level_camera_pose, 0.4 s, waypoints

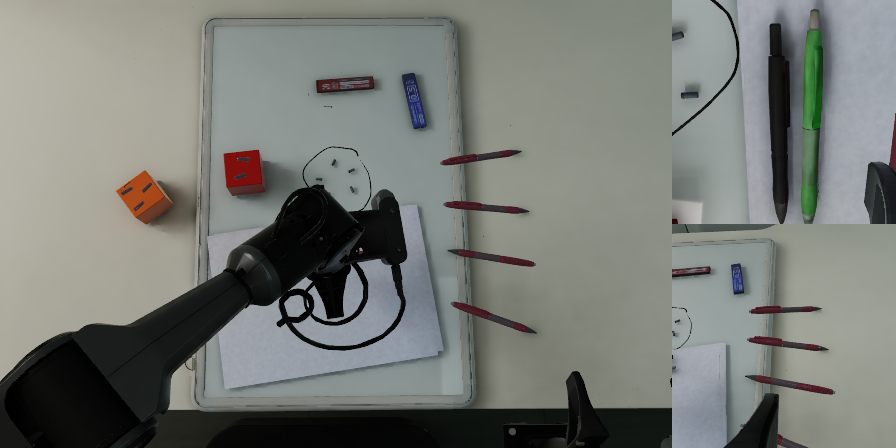R 291 593 -42, -4 52 85, 100 5 1, 100. L -3 775 107, 0 100 0, 15 0 -99, 9. Camera 865, 1 98 20, 100 -1 0
R573648240496552585600505501100 L499694277500600500515500401009

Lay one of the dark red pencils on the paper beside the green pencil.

L498695277500600500514500401000
